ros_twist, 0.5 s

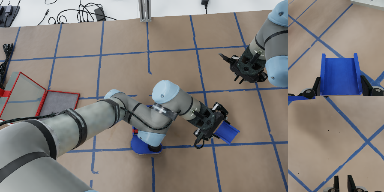R 524 -342 158, 0 0 -100, 70 71 0, 17. L 356 -266 88, -23 -71 -67, -68 60 -41, 62. Camera 171 -12 823, 42 4 -91, -3 -100 -6

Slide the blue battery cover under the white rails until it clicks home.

right_twist: {linear: {x: 0.000, y: 0.000, z: 0.000}, angular: {x: 0.00, y: 0.00, z: 0.00}}
right_gripper: {position: 0.017}
left_twist: {linear: {x: 0.000, y: 0.000, z: 0.046}, angular: {x: -0.24, y: -0.36, z: -0.12}}
left_gripper: {position: 0.022}
